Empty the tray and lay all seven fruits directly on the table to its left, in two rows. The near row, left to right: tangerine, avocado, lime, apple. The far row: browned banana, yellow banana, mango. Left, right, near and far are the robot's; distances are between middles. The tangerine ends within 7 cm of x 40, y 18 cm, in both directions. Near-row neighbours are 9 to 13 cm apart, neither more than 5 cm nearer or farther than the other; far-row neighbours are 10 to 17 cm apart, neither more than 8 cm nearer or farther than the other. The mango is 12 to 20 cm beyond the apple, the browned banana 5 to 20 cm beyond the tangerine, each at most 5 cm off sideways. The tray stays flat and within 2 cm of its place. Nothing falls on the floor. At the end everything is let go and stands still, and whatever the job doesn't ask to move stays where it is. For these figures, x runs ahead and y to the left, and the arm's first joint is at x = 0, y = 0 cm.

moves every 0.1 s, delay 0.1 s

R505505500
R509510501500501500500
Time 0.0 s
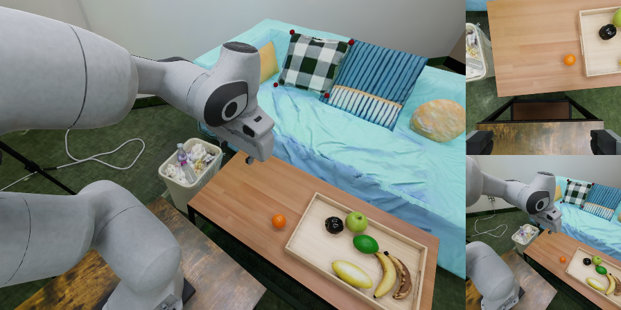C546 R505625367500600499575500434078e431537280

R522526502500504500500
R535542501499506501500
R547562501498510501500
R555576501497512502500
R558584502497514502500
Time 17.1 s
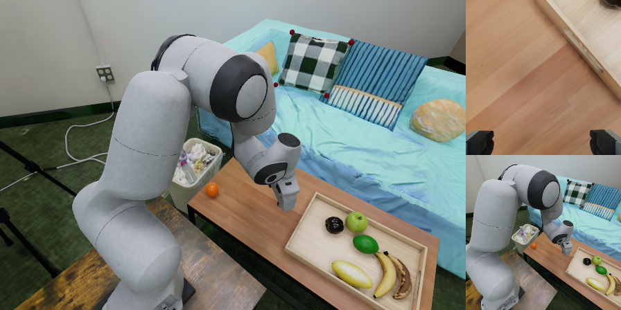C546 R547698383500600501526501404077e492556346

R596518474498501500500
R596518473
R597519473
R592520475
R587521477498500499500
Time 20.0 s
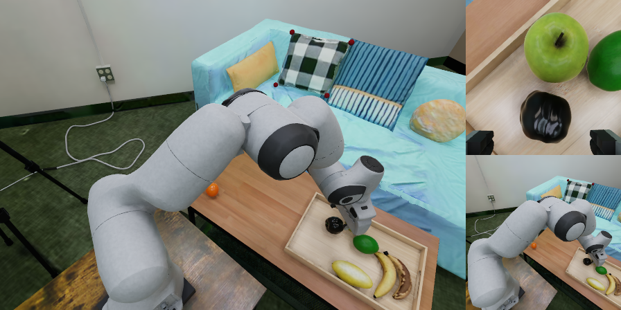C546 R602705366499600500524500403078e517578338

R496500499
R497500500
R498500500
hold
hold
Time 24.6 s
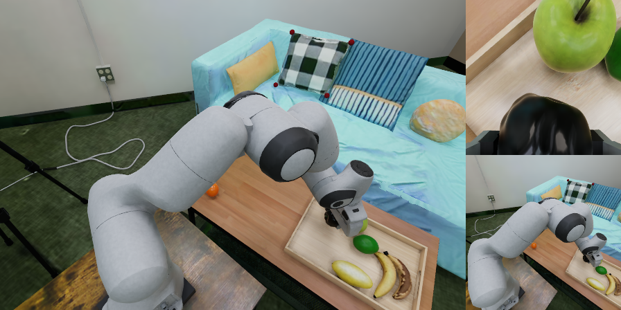C546 R593708370501600501527501404061e515577340

R386473520499500501500
R387480517499500501500
R390482515
R394483514499501501500
R396482515499501500500
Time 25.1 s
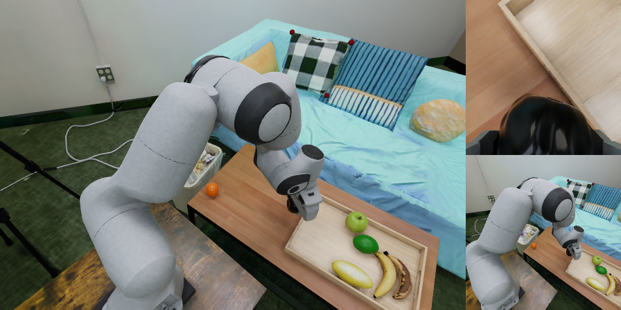C546 R559706380500600500531500405061e502564346

R397482515
R398485516500501500500
R400489516
R406501514500501500500
R414513513
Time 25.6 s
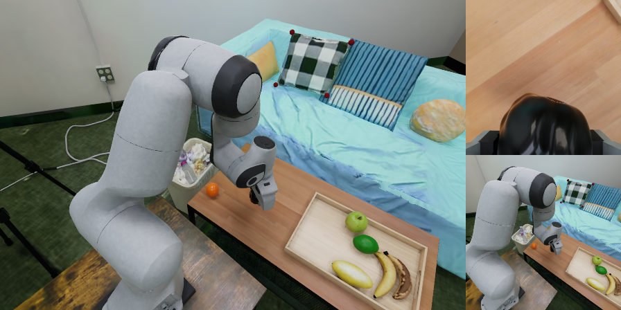C546 R520707390499600500534501406061e487559354

R438525506
R460536501
R482536495499503499500
R495533494499504499500
R501524497499504499500
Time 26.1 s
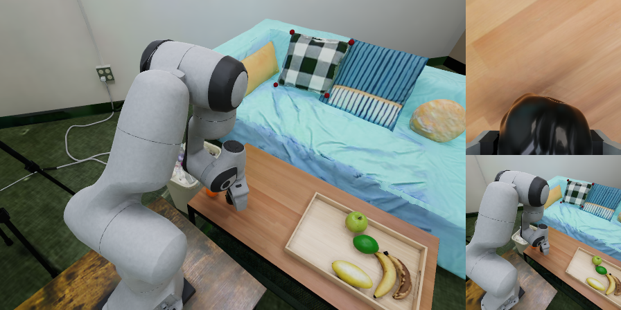C546 R503718392499600500536500407061e483564361

R502515500500504500500
R500507500500504500500
R498501498500503500500
R498501498500503500517
R498501498500503500517
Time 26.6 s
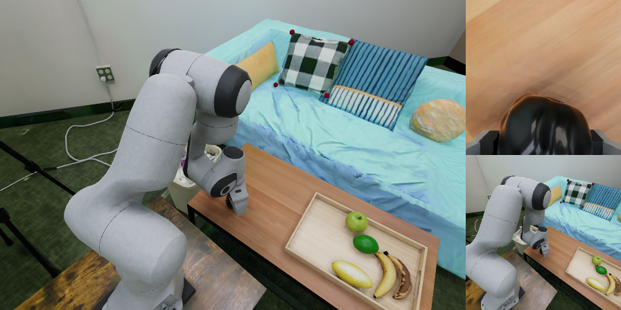C546 R504721392500600500535500406067e485569364

R498501497500503500511
R498500497500503500500
R499500498500503500500
R498499498500503500500
R498499498
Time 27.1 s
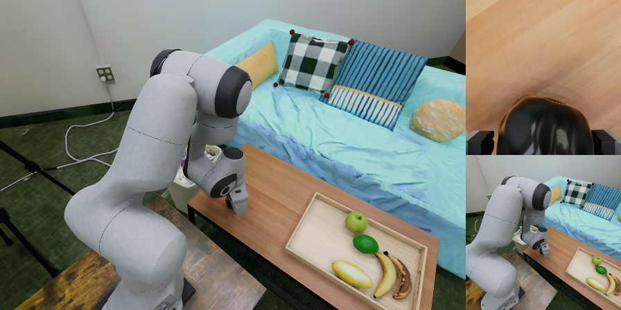C546 R504722392500600500534500406077e485569364

R498499498
R498499498
R499499498
R499499498
R499499498
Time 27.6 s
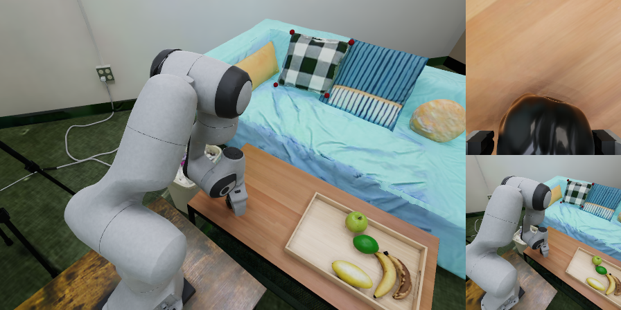C546 R503722392500600500532500405077e485569364

R499499498
R499499498
R499499498
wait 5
R500492501
R500485501
R503464500
R505444499
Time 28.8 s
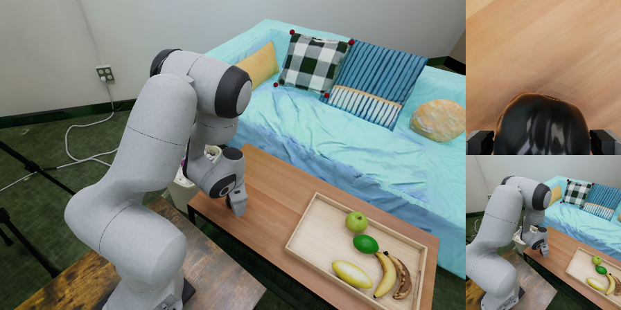C546 R503721392500600501532501405077e484566362

R527435493499498500500
R547433486498497501500
R567446480498494501500
R579462477498491501500
R587479475498490501500
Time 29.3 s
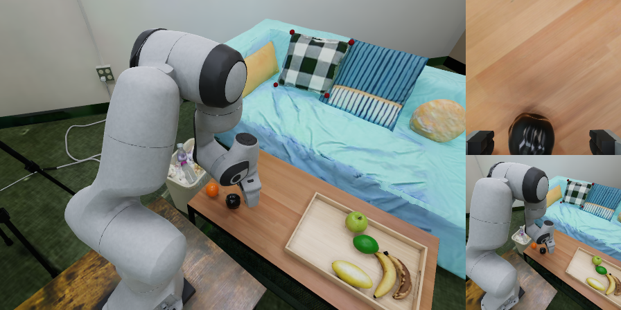C546 R517703390501600501533501405077e482555352

R591491478498489501500
R592498481498488501500
R593502485498487501500
R594507486498487502500
R594509487498487502500
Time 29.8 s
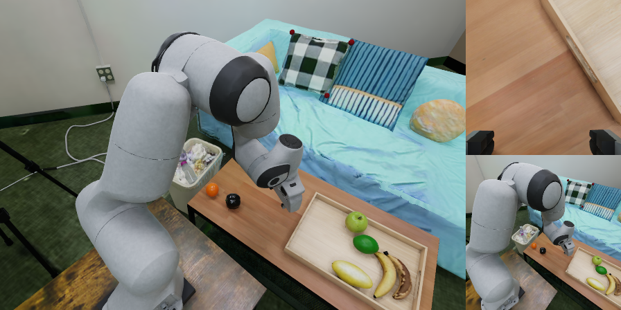C546 R552696380501600502542501409077e495555342

R595510487498487501500
R596510487498487501500
R596510487498487501500
R596510488498487502500
R597510487498488502500
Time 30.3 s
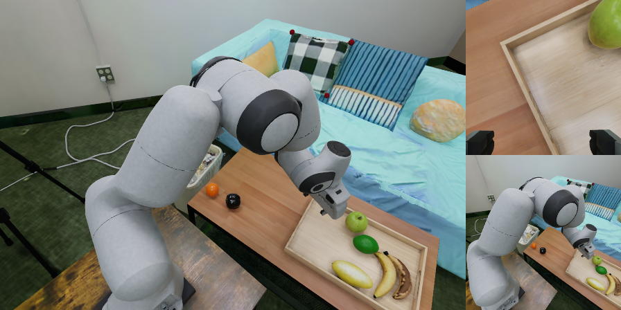C546 R585697373501600502552501415077e509566337

R598510487498488501500
R593511487498489501500
R587513488498490501500
R568514492498492501500
R552514495498494500500
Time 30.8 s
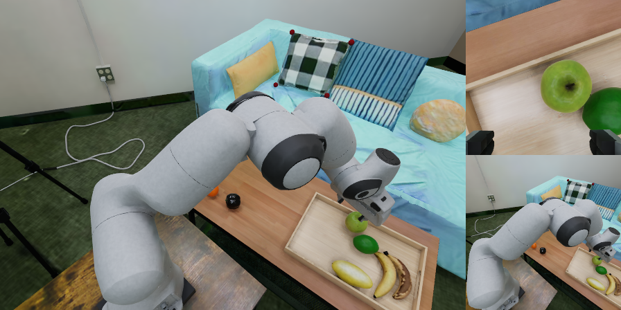C546 R615698367500600502559502419077e520581334

R532512499497495500500
R519507501497495500500
R511503501497495501500
R508499499497495501500
R507498498497495501500
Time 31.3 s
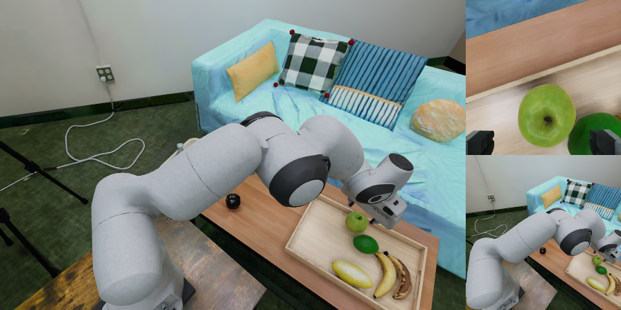C546 R622702368500600502560502420077e524590333

R506498497497495501500
R506500498498497501500
R504501498
R503502498
R501502499
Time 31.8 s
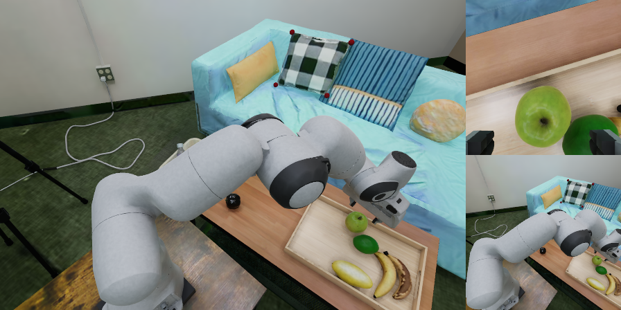C546 R623701367499600500562500422077e525592333

hold
hold
R499498501
R499498501
R499498500
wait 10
R502505501
R506511502
R506519502
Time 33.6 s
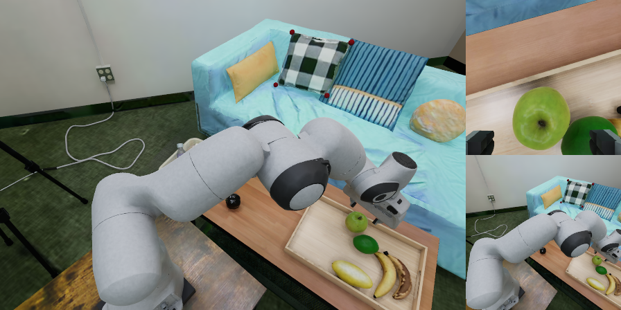C546 R623701367499600500563501422077e525593333

R507527502
R507531502
R507532502
R508528503
R509523503
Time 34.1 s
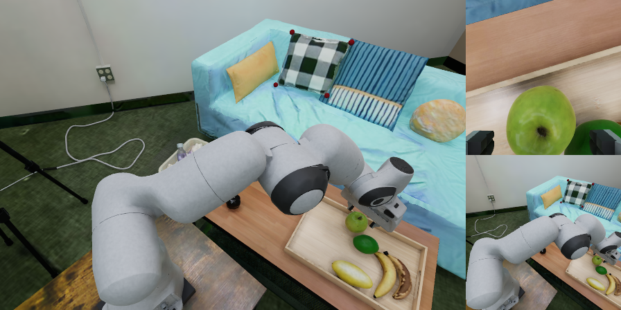C546 R623708366497600499563501422077e526597333

R508519503
R506516503501500497500
R503513502501500497500
R501511501501500497500
R501510501
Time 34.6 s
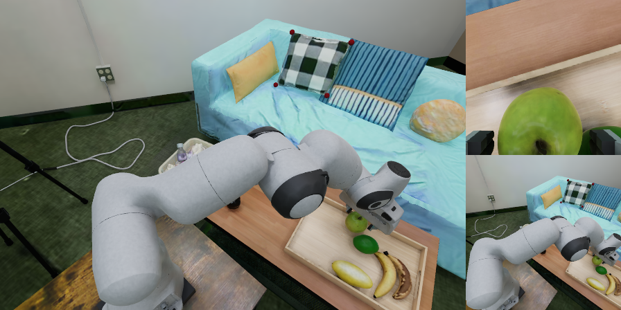C546 R623711367497600499563501422077e527600333

R501509500
R501509500
R501508500
R501508500
R501508501
R500508500
